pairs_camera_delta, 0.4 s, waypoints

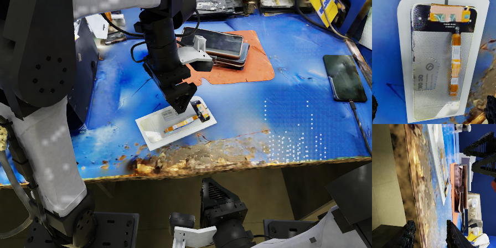R 43 126 516, -30 -63 71, 6 -76 -65, 30. L -32 -63 592, 11 66 74, 45 64 -63, 94. Camera 539, -2 -53 -85

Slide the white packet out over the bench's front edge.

R: position x=-4 y=+13 z=+9 rotation rx=+7.2 ry=+0.3 rz=-7.5 grip=-1 | L: position x=+3 y=+16 z=+17 rotation rx=-1.5 ry=+0.5 rz=+0.9
